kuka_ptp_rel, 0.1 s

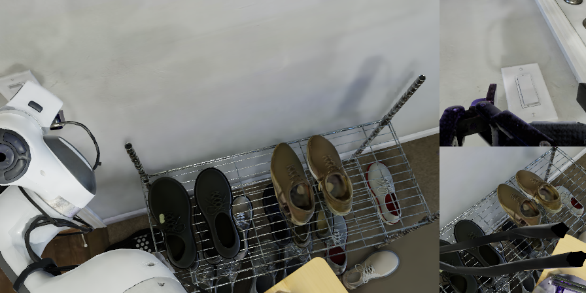R joints -5 -8 14 -124 -8 152 35, 643 91 440, 59 -2 -81, 27 95 18, 88. Camera 132 -27 1256, 30 -19 -93, -54 -84 0

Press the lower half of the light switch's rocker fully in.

PTP_REL {A1 -0.04, A2 0.02, A3 0.05, A4 0.03, A5 -0.03, A6 0.00, A7 0.05}
GRIP(87.4)
